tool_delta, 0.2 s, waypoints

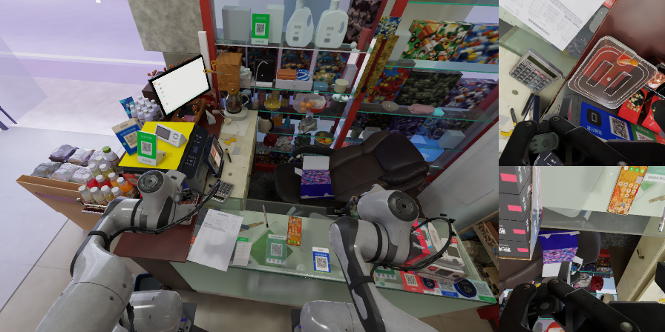R 356 736 399, 1 90 44, -100 -1 3, 89. L -292 800 479, -7 93 36, -92 8 -39, 88. Camera 1117, 1 76 65, 100 -1 0

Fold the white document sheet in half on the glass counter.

L499463533497507481500
